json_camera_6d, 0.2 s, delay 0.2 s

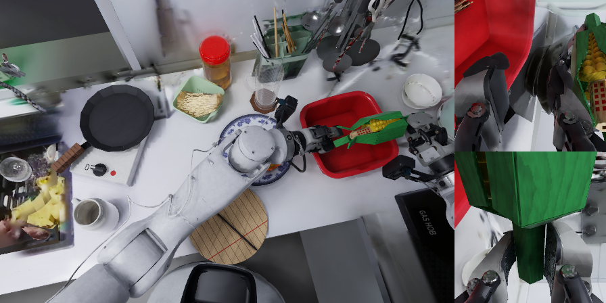R 439 -76 725, -39 -84 37, 13 -45 -88, 24. L 268 -41 760, 89 -17 43, 32 -45 -84, 29. Camera 841, 0 -33 -95
{"right": {"position": [0.439, -0.076, 0.725], "rotation": [-0.912, 0.295, -0.287, 0.131, -0.452, -0.882], "gripper": 0.024}, "left": {"position": [0.268, -0.041, 0.760], "rotation": [-0.332, -0.879, 0.344, 0.316, -0.447, -0.837], "gripper": 0.029}}

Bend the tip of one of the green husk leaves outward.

{"right": {"position": [0.439, -0.077, 0.725], "rotation": [-0.912, 0.294, -0.287, 0.131, -0.452, -0.882], "gripper": 0.000}, "left": {"position": [0.263, -0.038, 0.757], "rotation": [-0.332, -0.878, 0.344, 0.316, -0.447, -0.837], "gripper": 0.030}}
